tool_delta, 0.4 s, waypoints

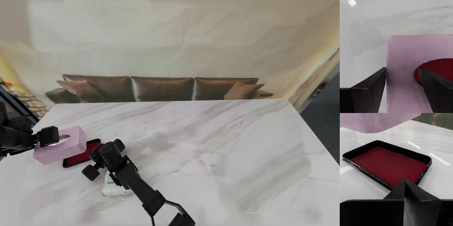R -338 590 330, -79 36 50, 53 0 85, 0. L -511 468 303, -18 89 42, 93 1 37, 40. Camera 617, -1 70 71, 100 1 0

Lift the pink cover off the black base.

R498501500500499500500 L405444472502495501493
